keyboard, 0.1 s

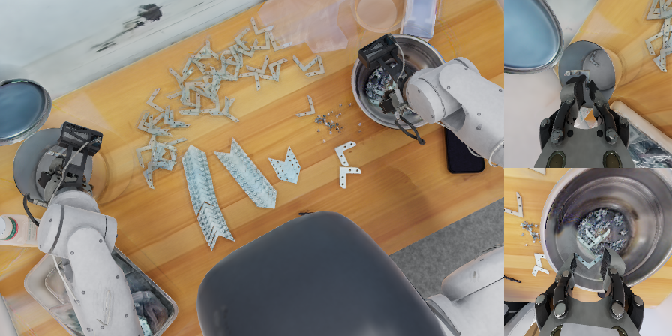R 284 1223 345, -13 96 23, 85 -1 53, 46. L -344 1137 179, -34 79 52, 85 49 -19, 6. Camera 1285, 0 99 16, 100 0 0

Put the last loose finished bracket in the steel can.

R> d2 f3 w1 x11 L> a6 f1 w3 x6
